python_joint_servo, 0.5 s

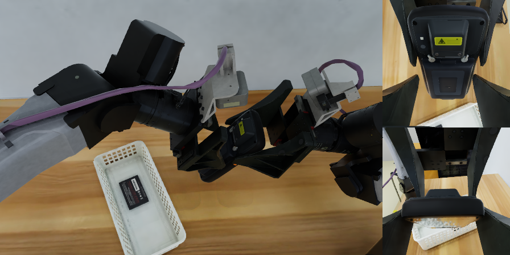R joints 33 70 29 64 -53 23, 189 -36 290, 3 97 23, 100 -1 -8, 75. L joints -46 82 81 -40 38 25, 192 -4 272, -3 -85 -52, -100 1 6, 71. Camera -64 74 723, 54 -7 -84, -7 -100 3
right.servo_j([0.573, 1.223, 0.502, 1.115, -0.934, 0.402])
right.gripper.move(0.075)
left.servo_j([-0.806, 1.437, 1.407, -0.691, 0.662, 0.431])
left.gripper.move(0.071)

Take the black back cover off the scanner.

right.servo_j([0.569, 1.223, 0.502, 1.114, -0.933, 0.401])
right.gripper.move(0.034)
left.servo_j([-0.798, 1.421, 1.384, -0.665, 0.685, 0.420])
left.gripper.move(0.018)
